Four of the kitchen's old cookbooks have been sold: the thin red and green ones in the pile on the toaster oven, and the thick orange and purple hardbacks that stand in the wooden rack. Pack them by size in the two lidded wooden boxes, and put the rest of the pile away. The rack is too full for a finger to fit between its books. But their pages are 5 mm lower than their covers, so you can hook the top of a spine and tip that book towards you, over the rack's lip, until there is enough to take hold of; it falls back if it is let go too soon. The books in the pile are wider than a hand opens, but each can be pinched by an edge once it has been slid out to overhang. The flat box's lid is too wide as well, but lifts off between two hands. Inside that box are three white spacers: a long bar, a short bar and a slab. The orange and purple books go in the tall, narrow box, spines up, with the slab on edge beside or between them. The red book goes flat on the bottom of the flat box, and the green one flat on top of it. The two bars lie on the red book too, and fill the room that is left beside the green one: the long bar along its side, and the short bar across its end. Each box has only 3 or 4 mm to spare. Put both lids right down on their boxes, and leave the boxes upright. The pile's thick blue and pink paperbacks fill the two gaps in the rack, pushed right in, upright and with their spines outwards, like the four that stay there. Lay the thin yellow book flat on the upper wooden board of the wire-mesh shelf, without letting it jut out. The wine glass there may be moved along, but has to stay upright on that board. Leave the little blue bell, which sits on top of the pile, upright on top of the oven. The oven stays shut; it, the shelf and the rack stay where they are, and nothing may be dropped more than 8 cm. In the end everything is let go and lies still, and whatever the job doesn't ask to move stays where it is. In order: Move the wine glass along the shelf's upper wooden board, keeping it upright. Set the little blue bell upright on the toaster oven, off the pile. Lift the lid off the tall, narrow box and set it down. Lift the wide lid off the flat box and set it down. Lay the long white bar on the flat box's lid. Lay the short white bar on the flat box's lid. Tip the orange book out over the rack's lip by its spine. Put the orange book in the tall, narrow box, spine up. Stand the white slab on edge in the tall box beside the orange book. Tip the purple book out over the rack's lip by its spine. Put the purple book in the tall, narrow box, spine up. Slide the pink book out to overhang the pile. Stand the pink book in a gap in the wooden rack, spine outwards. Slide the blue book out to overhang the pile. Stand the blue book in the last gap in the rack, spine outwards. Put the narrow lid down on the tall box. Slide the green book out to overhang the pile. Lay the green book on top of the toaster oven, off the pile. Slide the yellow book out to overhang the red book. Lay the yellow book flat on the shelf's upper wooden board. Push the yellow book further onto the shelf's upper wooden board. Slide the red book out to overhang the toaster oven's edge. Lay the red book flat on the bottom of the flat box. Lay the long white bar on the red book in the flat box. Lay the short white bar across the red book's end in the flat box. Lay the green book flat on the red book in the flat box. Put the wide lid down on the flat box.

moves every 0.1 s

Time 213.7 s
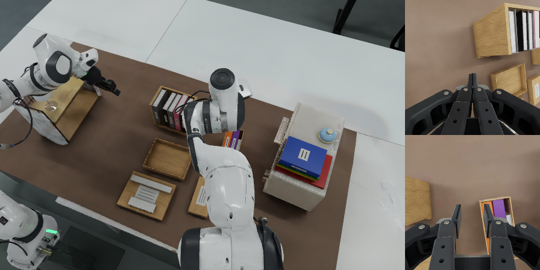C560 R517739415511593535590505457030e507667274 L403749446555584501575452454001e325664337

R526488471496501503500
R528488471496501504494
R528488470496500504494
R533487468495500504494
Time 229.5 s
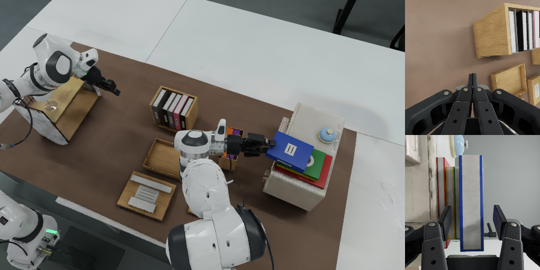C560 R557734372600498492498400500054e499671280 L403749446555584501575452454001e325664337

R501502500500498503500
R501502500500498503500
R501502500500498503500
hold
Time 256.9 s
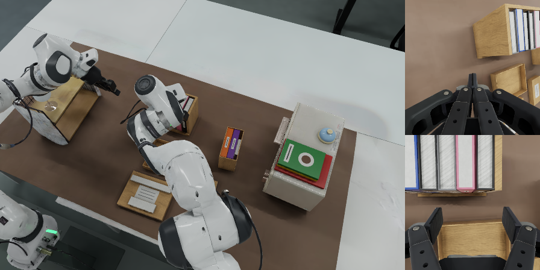C560 R465756417516594530593496463074e494675287 L403749446555584501575452454001e325664337

R517510452494495505506
R516511453495495505506
R515511455495495505506
R515512456495495505500
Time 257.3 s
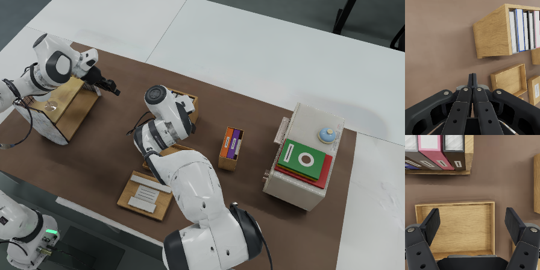C560 R471760404514596523594495465080e498670278 L403749446555584501575452454001e325664337

R515513457495496505505
R514513459496496505500
R514514460496496505506
R513515460497496506500
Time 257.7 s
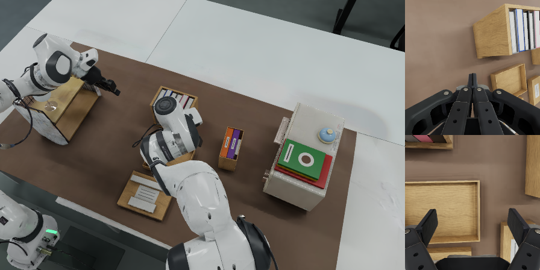C560 R476765390512598516594495466085e501666270 L403749446555584501575452454001e325664337

R513516461497496506500
R513517462498496505500
R514518463498497505500
R513518464498497505500
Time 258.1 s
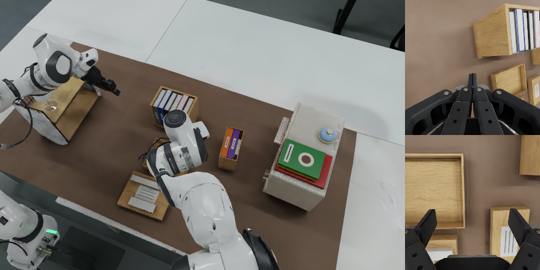C560 R481772378509599511594495467086e503664263 L403749446555584501575452454001e325664337

R513519464498497505500
R514519465498497505500
R514519466498497505500
R514519467499498505500
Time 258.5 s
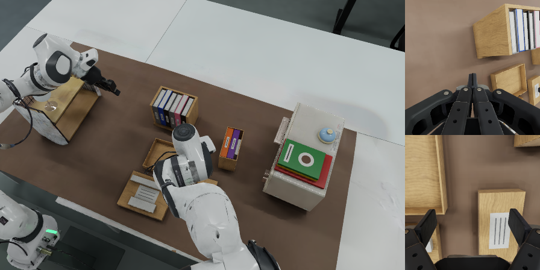C560 R486780366507600505595495468086e504662258 L403749446555584501575452454001e325664337

R514519467499498506500
R513517470499498505500
R509510479500498505500
R508506484501498504500
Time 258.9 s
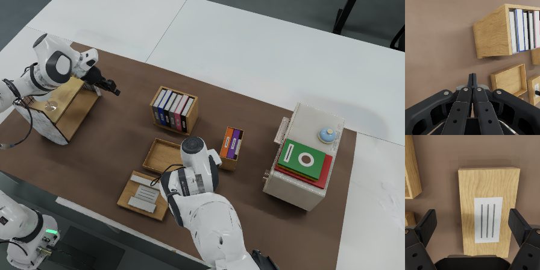C560 R490787355505600500595496468086e505662254 L403749446555584501575452454001e325664337

R506504489502497504500
R505503491502497504500
R505502493502498504500
R504501495502498504500
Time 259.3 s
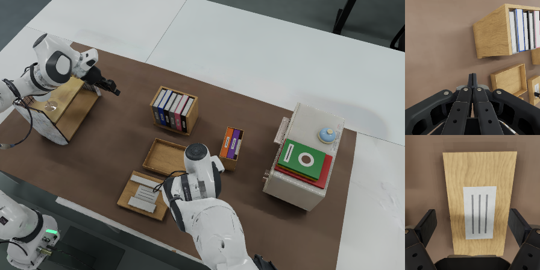C560 R491791350504600499595496469086e506661252 L403749446555584501575452454001e325664337

R504499498502498504500
R503498500503498504500
R503497501503498504500
R502497501503498503500
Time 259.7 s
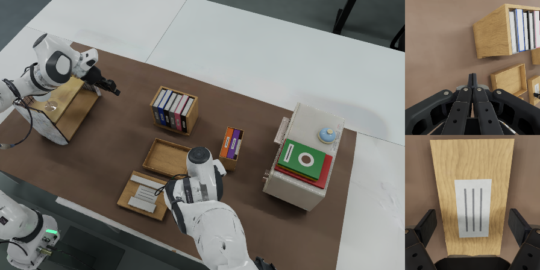C560 R493793346503600497595496469086e506661251 L403749446555584501575452454001e325664337

R502497502503498503500
R501495504503498503500
R501494507504498503500
R501492509504498503500
